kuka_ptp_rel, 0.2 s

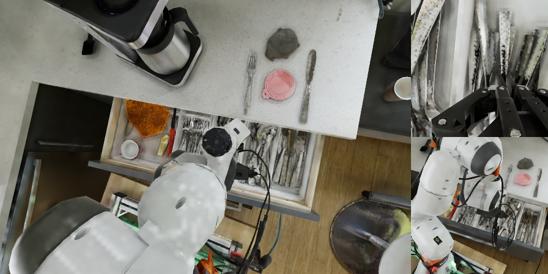R joints -22 27 4 -151 -26 177 -9, 387 -80 -139, 0 0 -100, -27 96 0, 6. Camera 384 -153 753, 1 18 -98, 33 -93 -16

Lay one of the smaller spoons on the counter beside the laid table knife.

PTP_REL {A1 -0.10, A2 -0.06, A3 0.16, A4 -0.15, A5 0.05, A6 0.11, A7 -0.07}
GRIP(0.0)
